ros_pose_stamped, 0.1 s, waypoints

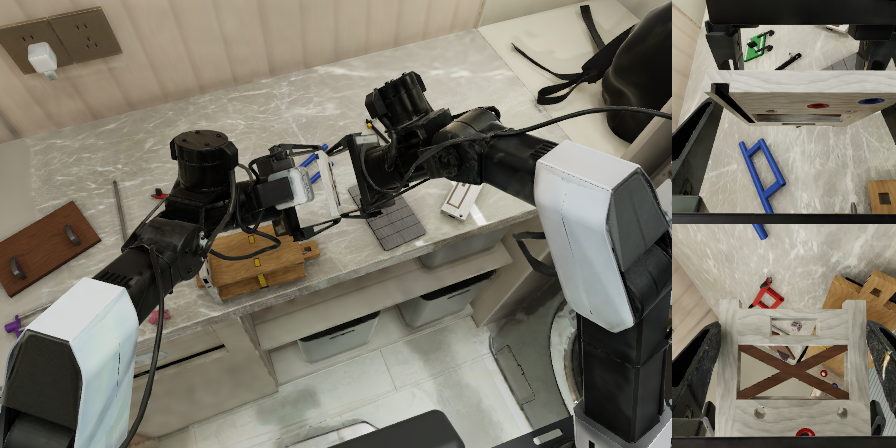R 459 -122 135, 47 48 -74, -85 1 -53, 90. L 439 -88 170, 20 -92 -33, -84 1 -54, 100. Camera 81 10 675, 49 -16 -85, -31 -95 0
right_pose: {position: {x: 0.4587, y: -0.1216, z: 0.1348}, orientation: {x: -0.705, y: 0.611, z: -0.019, w: 0.360}}
right_gripper: {position: 0.0895}
left_pose: {position: {x: 0.4391, y: -0.0883, z: 0.1700}, orientation: {x: 0.452, y: -0.677, z: 0.540, w: 0.215}}
left_gripper: {position: 0.1003}

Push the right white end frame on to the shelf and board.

right_pose: {position: {x: 0.4575, y: -0.1191, z: 0.1348}, orientation: {x: -0.708, y: 0.608, z: -0.024, w: 0.360}}
right_gripper: {position: 0.0485}
left_pose: {position: {x: 0.4404, y: -0.0972, z: 0.1660}, orientation: {x: 0.455, y: -0.676, z: 0.536, w: 0.219}}
left_gripper: {position: 0.1008}
